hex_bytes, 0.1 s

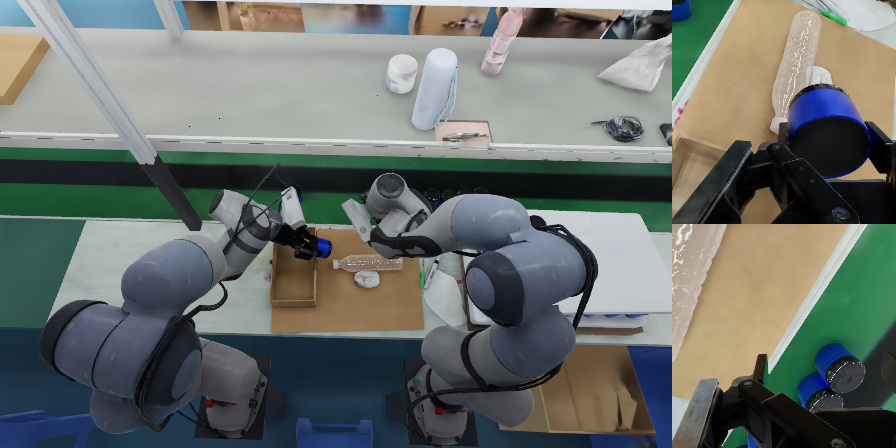R 131 1086 605, -3 96 27, -52 -25 82, 87. L -53 1016 466, 68 73 0, 28 -26 -92, 60. Camera 1218, 1 88 47, 100 -1 0

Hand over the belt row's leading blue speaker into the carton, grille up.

7CE8748B58AC6DB7E300B79D8567F18406C1887C8C
